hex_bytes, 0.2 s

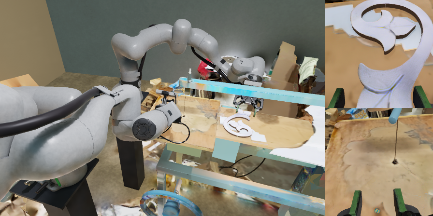R 32 548 765, 25 45 86, 96 1 -28, 38. L 436 636 894, -33 58 -74, -92 -1 40, 78. Camera 652, 0 56 83, 100 0 0

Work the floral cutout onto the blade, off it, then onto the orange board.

8008008008008008008D88678087A6800800800158
